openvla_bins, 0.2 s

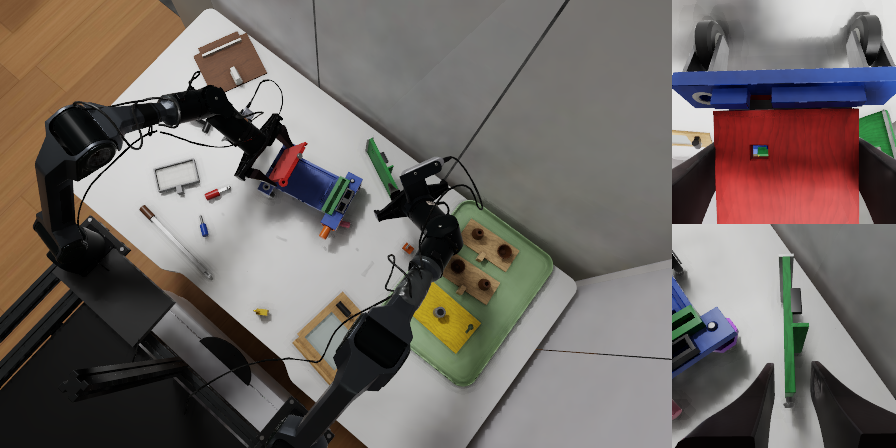R 137 -84 1125, -29 -47 83, 91 -41 8, 26. L -125 -133 1145, 60 49 64, 49 -85 20, 88. Camera 1191, 0 -22 -98

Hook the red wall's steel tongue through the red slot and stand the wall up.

128 128 128 128 128 128 67 125 127 128 113 151 122 120
